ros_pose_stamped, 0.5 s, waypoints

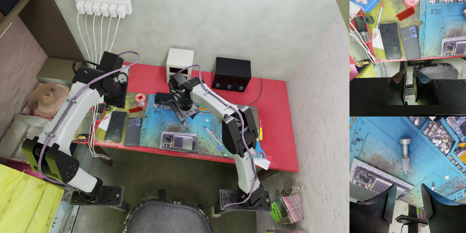R 342 -61 67, 12 8 -99, 54 -84 0, 50. L 315 210 220, 39 -9 -92, -16 -99 2, 13. Camera -115 -6 919, 48 0 -88, 3 -100 1
right_pose: {position: {x: 0.3424, y: -0.0606, z: 0.0670}, orientation: {x: -0.958, y: -0.278, z: -0.070, w: 0.022}}
right_gripper: {position: 0.0498}
left_pose: {position: {x: 0.3148, y: 0.2103, z: 0.2199}, orientation: {x: 0.976, y: -0.077, z: 0.202, w: 0.028}}
left_gripper: {position: 0.0129}

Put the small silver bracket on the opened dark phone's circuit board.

right_pose: {position: {x: 0.2890, y: -0.2079, z: 0.1378}, orientation: {x: -0.977, y: -0.174, z: -0.122, w: 0.020}}
right_gripper: {position: 0.0868}
left_pose: {position: {x: 0.3705, y: 0.0893, z: 0.1268}, orientation: {x: 0.980, y: -0.117, z: 0.162, w: 0.025}}
left_gripper: {position: 0.0121}
